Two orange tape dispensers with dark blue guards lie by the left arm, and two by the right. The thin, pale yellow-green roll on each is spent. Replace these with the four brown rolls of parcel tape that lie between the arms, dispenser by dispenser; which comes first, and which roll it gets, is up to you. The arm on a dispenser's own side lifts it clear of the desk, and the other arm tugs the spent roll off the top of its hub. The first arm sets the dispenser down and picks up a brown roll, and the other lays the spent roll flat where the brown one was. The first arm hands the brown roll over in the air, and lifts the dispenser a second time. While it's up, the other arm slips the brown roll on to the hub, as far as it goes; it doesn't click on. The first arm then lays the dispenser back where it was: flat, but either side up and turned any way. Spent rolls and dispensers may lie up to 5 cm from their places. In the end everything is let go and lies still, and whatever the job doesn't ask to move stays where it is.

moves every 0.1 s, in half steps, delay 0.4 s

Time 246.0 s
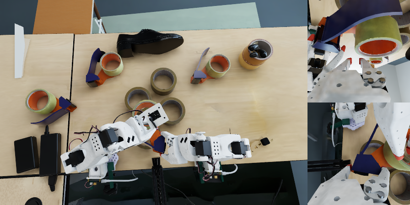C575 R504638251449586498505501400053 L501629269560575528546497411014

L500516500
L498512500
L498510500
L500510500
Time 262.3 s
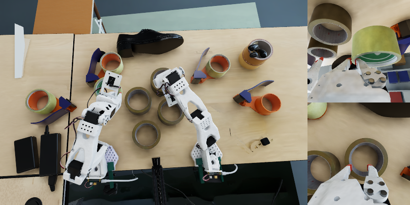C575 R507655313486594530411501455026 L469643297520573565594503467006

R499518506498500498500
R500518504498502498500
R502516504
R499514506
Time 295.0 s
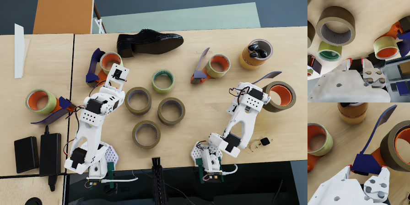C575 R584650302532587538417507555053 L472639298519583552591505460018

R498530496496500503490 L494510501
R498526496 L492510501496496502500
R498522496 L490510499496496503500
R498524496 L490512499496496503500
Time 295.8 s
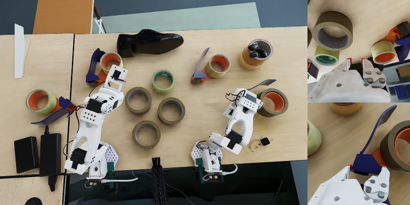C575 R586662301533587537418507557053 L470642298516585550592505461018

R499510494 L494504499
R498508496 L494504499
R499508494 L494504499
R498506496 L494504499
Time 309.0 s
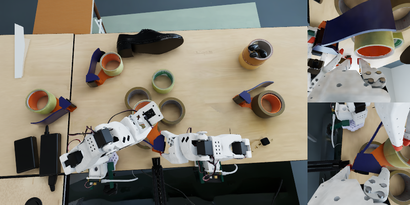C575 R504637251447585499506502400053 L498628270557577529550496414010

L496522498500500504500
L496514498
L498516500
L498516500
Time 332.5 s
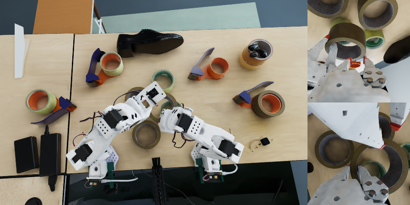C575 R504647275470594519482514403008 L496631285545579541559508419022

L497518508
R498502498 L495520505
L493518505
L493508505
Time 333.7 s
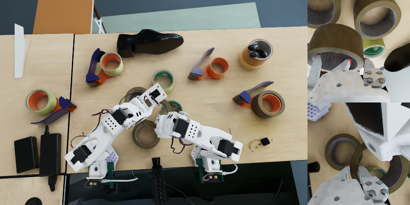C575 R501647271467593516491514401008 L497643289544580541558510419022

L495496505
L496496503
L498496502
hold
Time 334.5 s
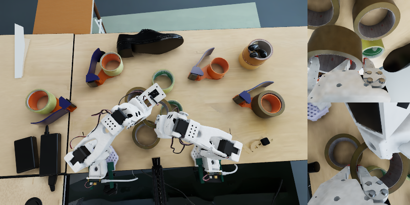C575 R501647271467593516491514401008 L497644289544579542559510420022

L491500509500492498478
L496500503500494498488
L500500500500498498492
L502500498500500498492
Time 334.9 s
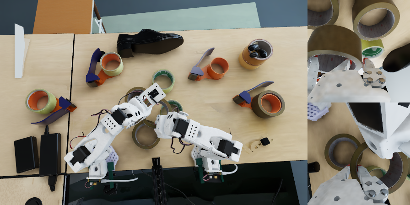C575 R501647271467593516491514401008 L496643290543579543560510421017

L502500498500500498493
hold
hold
hold
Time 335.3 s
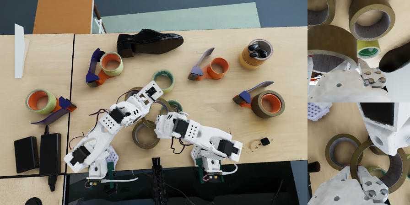C575 R501647271467593516492514401008 L495643291542579545562511422008

R503504494498500500540
R503510488496502498540
R507494491497502496540
R509476495497500496534
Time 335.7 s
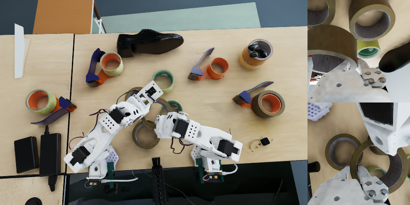C575 R501647271468593516492514401008 L495643291542579545562510423008

R511464493503500506521
R513458492506500521511
R516456498509504525500 L500498502500500500493
R514458504509506525500 L496498502500498500493
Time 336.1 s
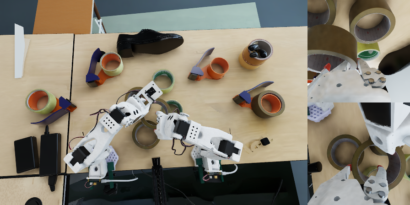C575 R501645270466593515492513401052 L494645290541580544563510423008

R513470512506514521500 L492498503498494502493
R511480522502522514500 L489496505496492502493
R509492527499526508500 L485496506496490502493
R506498531497528506500 L481496510496488502493
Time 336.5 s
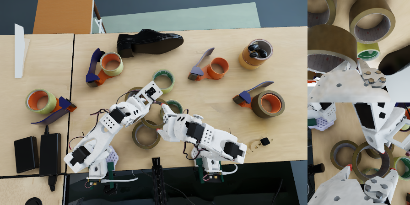C575 R503635269452586520489517402067 L494645290541580544563510423008

R508506537496530502500 L479498508494486503493
R507508541494532501500 L481496508494486503493
R507512543492534499500 L481494510496486502493
R509514545490534499500 L478492511496486500493
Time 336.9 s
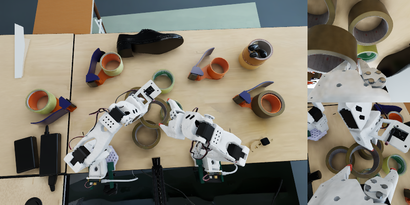C575 R505631274447579530471517406067 L492645291537582543566509426008

R512518548490536499500 L478488511498486500493
R516520550490538499500 L478484511500484498493
R520522551488538497500 L479482509500484496493
R522524551488538499500 L478482511500484496493
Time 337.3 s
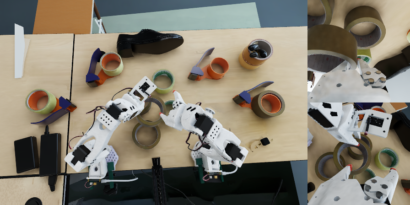C575 R507631283453579539450513414067 L488645292532585542573507432008

R524526549488538499500 L480478512503484494493
R528528550488538499500 L478478511503484494493
R532528548488538499500 L478478511503484494493
R535530547488538499500 L479476509505484495493
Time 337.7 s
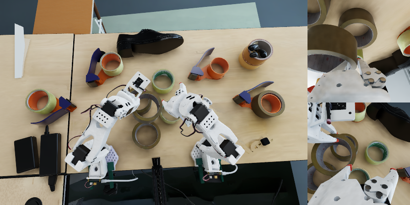C575 R510634292463581545432508427067 L484643294529585544579506438008

R539532545488538501500 L479476509505484495493
R541532543488540501500 L477478509505484495493
R546534540488540501500 L477476507507484495493
R548534538488538501500 L477476505505484495493
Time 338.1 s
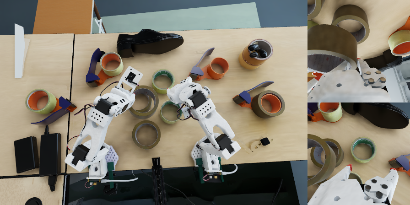C575 R516638302474584548415504448067 L480639296526583549585504447008

R546532532488536501500 L479474506507486493493
R541528525490530501500 L483478504507488495493
R536524518492524501500 L486482502505490495493
R521518509494514501500 L490486501504492497493
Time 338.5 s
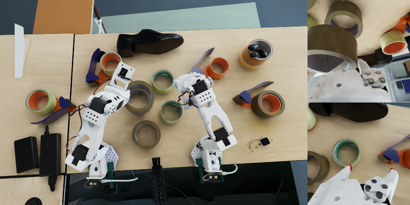C575 R525644311486587548404500472067 L476635298523582553590502456008

R517516506494512501500 L492488501504494497493
R519518506494514501500 L490486501504494497493
R521518507494514501500 L490486501506494497493
R518516504494512499500 L492488499504496497493
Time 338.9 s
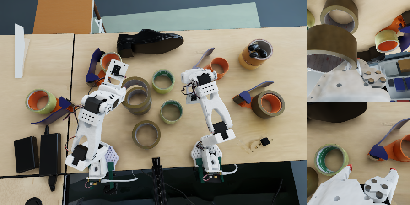C575 R532648316494589546400498491067 L473633299522580556593501463008

R518514504494510499500 L492490499502496498493
R516514504494510499500 L492490499502496498493
R516514504494512501500 L492488501504494497493
R514514504494510501500 L494490501504494497493
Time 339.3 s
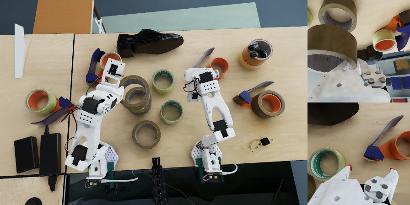C575 R535649318496589545400497498067 L472631299521579558594500466008

R510510501496506500500 L496492502
R506508499 L496492500
R504508498 L496494500
R504506498 L496494500
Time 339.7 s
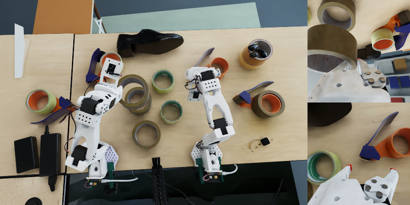C575 R538651319498590543400496504067 L471631299520578559595500468007

R504506498 L498494498
R504504498 L498496500
R502504498 L498496500
R502506498
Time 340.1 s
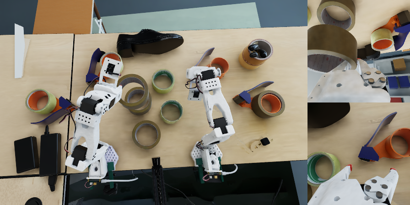C575 R538651319499590544400496505067 L471630299520578559595500468007

R502504498
hold
hold
hold
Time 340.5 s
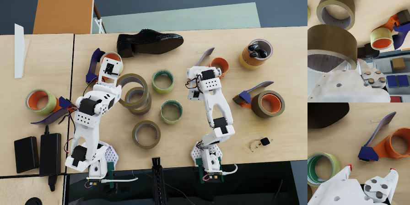C575 R538651319499590544400496506067 L471630299520577560595499469007

hold
R503518504498502500500
R507534511496504500500
R506542513
R502536514
R501532512
R499526510
R499516506
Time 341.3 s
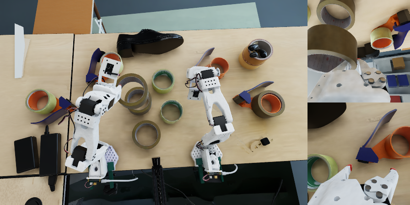C575 R539656321500590543400496508067 L471630299520577560595499469007

R499510506
R499512508
R499514508
R499512508502498500500
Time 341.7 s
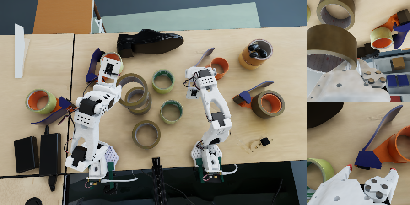C575 R539661323500591542400496508067 L471630299520577560595499469007

R499512508
R499510508
R499502506
hold
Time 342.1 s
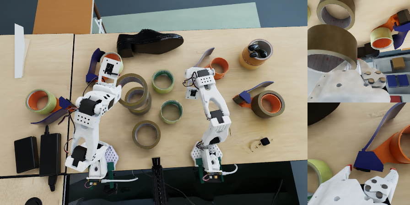C575 R539665325500591541400497508067 L471630299520577560595499469007

hold
hold
hold
R506496501502500498460 L506498499500504500493
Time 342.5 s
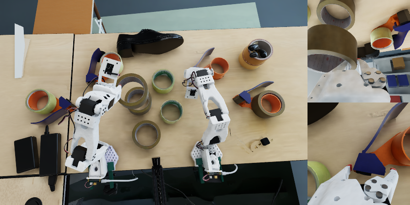C575 R539666325500591541400497508067 L471630299520577560595499469007

R514492500504500498460 L512496499502506500493
R510496499504500498460 L514496502502506500493
R504498500502498498460 L510498501500504500493
R502498500500500500460 L508498501500504500493
R502498500500500500460 L510500501500504500493
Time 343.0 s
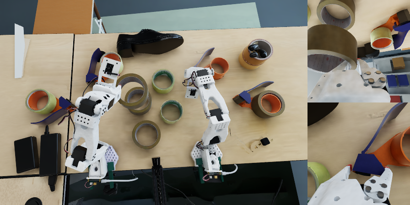C575 R540666325500591542400497508055 L471629299520577560595499469007

R502484502504500500490 L510500501500504500493
R499468506506500501490 L510500501500504500493
R501444506 L510498501502504500493
R499422506506498499490 L512500501
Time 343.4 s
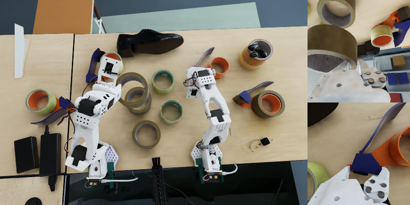C575 R541666325501590543400497508052 L471628299521576562595499468007

R484426496506492499490 L510498503502504500493
R472442484504484498490 L510498503
R459454473502476498490 L510500501502504500493
R450458468502470498490 L512498501
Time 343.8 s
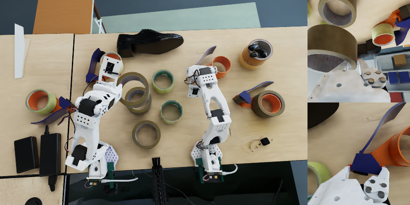C575 R541660325501591541400498509052 L472627299522575562594499467007

R446468461498468496490 L510500501502504500493
R445472459498464496490 L512496501
R443476455500462496490 L512498501502504500493
R446480451500460498490 L510498501502504498493
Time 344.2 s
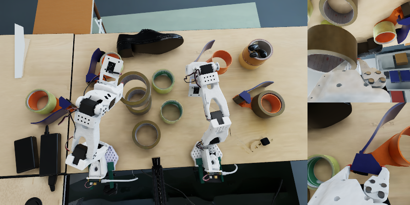C575 R535650321498592540400500496052 L473626299524574563594499466007

R448488447498460496490 L510500501
R450490446498460496490 L512498501502504498493
R456490444500460498490 L512498501
R458490445502460498490 L512500501500506500493
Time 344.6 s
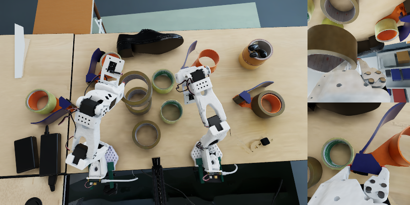C575 R525647313492593537403502474052 L474626300525573564593499464007

R463494443502460498490 L512498501
R465494441502458498490 L512500499500506500493
R469492444504460500490 L514500498500506500493
R471492444504460502490 L514500498500506500493
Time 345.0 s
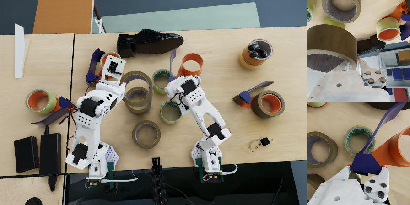C575 R516646302486594531414504449052 L475625300526572564593499463007

R473492444505458505490 L514500498500506500493
R476492445507458505490 L512502497500506500493
R481492443505460507490 L514502498500506500493
R481492443505460507490 L516502498498506500493
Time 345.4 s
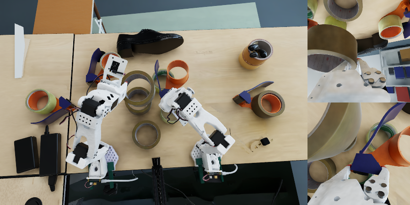C575 R509646291480595526432505427052 L476624300528571564592499461007

R484494446505460507490 L516502498498506500493
R488494450505464509490 L514502498498506500493
R492494469505478507490 L512504497
R495496475503480504490 L512504497498506500493
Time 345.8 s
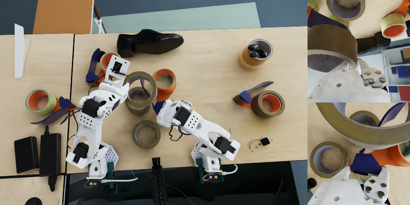C575 R504646278471594520458507410052 L479624299531571564591498458007

R495498473503478504490 L513506495498506502493
R495496471503480506490 L513506495498506502493
R496496483502488504490 L508506499
R497498488502490502490 L508506499
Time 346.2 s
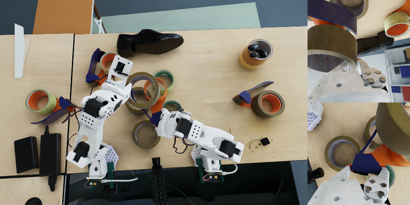C575 R503646271467593517473507404052 L480624299532571563590498456007

R500500486502490502490 L510508497496504502493
R500502484500488502490 L512508497496506502493
R500498486502488502490 L512508497496506502493
R497496490502492502490 L513510495496506503493
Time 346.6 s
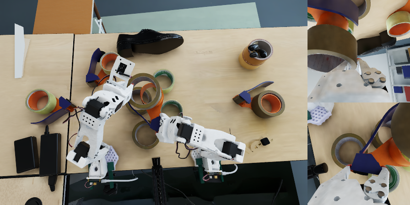C575 R503646267465593514483508402052 L481624298533571562589498455007

R497494494502496504490 L515510494496508503493
R498494496 L511508495496506502493
R498496496 L508506499
R498494496 L506506499
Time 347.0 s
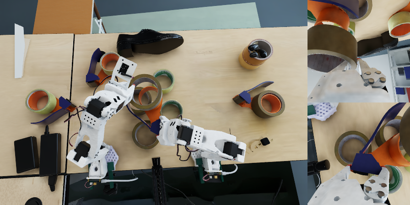C575 R503647265466593512488508401052 L482624298534572561588498453007

R498494498 L504506498
R498496498 L504504498
R498496498 L506504499
L504504500
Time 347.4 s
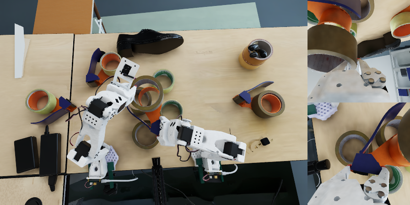C575 R503647265466593511489508401052 L483625297535573559587498451007

hold
hold
hold
L499508492511502495493
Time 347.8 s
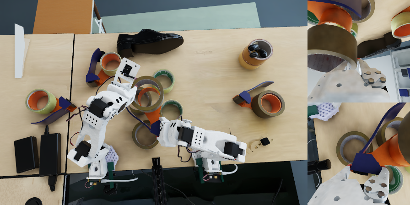C575 R503647264465593511489508401052 L484625297535573559587498451007

L494514487524504489493
L486520486524498485493
L483524494518490482493
L488524499509492489493
L496516502502498496493
L507508505502502498493
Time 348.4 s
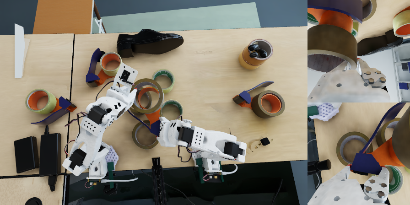C575 R503647264464593511489508401052 L483628296540565565586497450007

L513502506504504498493
L511502507
L509506509500502500493
L509510507495504507493
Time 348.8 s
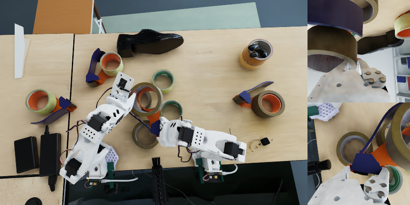C575 R503647264464593511489508401052 L483632295543559569587495450007

L507512509490504513493
L505508509488504515493
L503506506488506515493
L503506504488506515493
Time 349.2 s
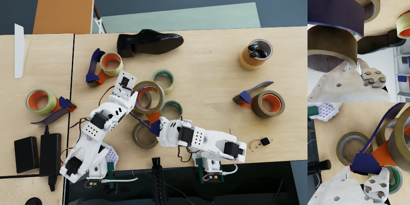C575 R503647265464593511489508401052 L484634297543559568586496450007

L503506504493504509493
L503506504
L503508504500502502493
L503506504
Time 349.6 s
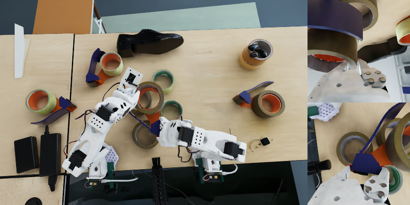C575 R503647264464593511489508401052 L485637298538571560585499447007

L502506500
hold
hold
hold
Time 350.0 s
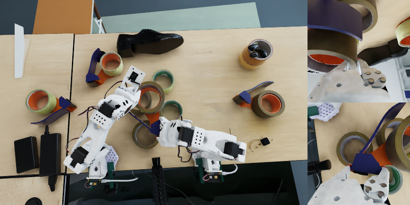C575 R503647264464593511489508401052 L486639299536573558585500447007

L502510496496502503514
L505516495491504505511
L503514494493502505508
L498510496496500503500
L498498498
L498484500
